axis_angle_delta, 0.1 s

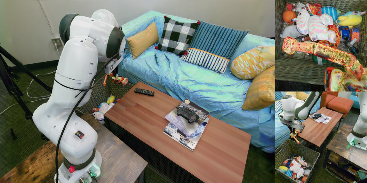R 535 332 628, 1 3 -100, 97 23 2, 21. Camera -38 -350 1382, 53 43 -73, 63 -78 0

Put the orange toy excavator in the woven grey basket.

position: 1.7 7.1 -4.8; rotation: -0.80 0.24 -0.55 2.1; gripper: 0.0
